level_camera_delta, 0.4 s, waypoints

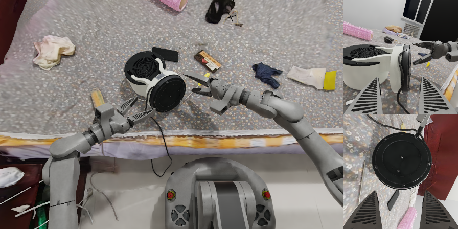R 69 690 413, -79 35 50, -34 -93 12, 119. L -135 680 298, 65 38 65, 75 -24 -61, 103. Camera 822, -2 94 35, 100 2 0

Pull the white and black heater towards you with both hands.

R464512528500500501500 L526511530501500501477
